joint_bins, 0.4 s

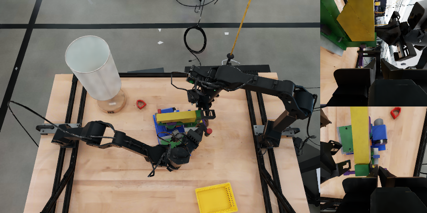R joints -22 96 82 -64 -7 -28, 116 -134 177, -3 23 -97, 99 11 0, 0. L joints -13 139 96 40 -64 -90, 12 -142 182, 78 -63 -4, 1 -5 100, 10. Camera -271 15 1049, 40 1 -92, 1 -100 -1

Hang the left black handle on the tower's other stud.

128 128 128 128 128 128 0 131 132 126 139 131 132 0
